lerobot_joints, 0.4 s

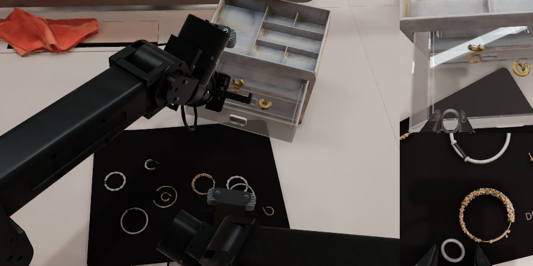R joints 59 103 58 -34 27 66, 238 -58 15, 46 -8 -88, -17 -99 0, 27. L joints -37 124 117 -41 -13 -13, 469 -32 165, 61 -24 -75, -36 -93 0, 16. Camera 0 -13 713, 56 -1 -83, -2 -100 -1
{"right_j1.pos": 58.6, "right_j2.pos": 102.6, "right_j3.pos": 57.8, "right_j4.pos": -33.8, "right_j5.pos": 26.7, "right_j6.pos": 65.6, "right_grip.pos": 31, "left_j1.pos": -37.4, "left_j2.pos": 124.2, "left_j3.pos": 116.6, "left_j4.pos": -41.3, "left_j5.pos": -12.9, "left_j6.pos": -13.0, "left_grip.pos": 19}

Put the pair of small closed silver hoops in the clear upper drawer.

{"right_j1.pos": 58.0, "right_j2.pos": 103.6, "right_j3.pos": 56.8, "right_j4.pos": -32.7, "right_j5.pos": 23.8, "right_j6.pos": 65.0, "right_grip.pos": 15, "left_j1.pos": -37.4, "left_j2.pos": 124.2, "left_j3.pos": 116.6, "left_j4.pos": -41.3, "left_j5.pos": -12.9, "left_j6.pos": -13.0, "left_grip.pos": 13}
